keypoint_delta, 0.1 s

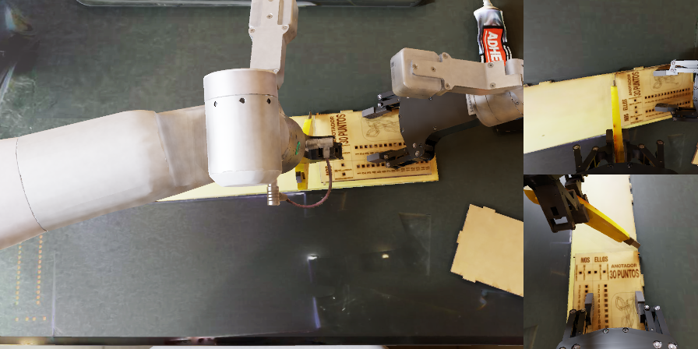R 138 849 279, -72 70 -5, -8 -1 100, 49. L 43 802 238, 23 95 20, 97 -24 1, 10. Camera 871, 0 97 26, 100 0 0

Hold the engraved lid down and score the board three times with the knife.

R501505497501501494500502503 L502503496491503500510498500
